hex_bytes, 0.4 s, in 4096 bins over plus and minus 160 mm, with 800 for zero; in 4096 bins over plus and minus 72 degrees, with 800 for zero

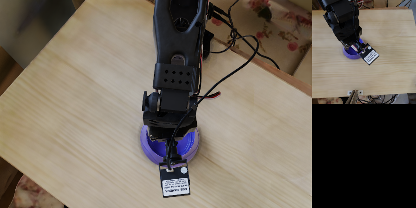R 14 534 111, 0 100 0, 100 0 10, 26. Camera 593, 0 96 28, 100 0 0

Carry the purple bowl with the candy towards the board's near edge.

85266A8378107E5955BD7
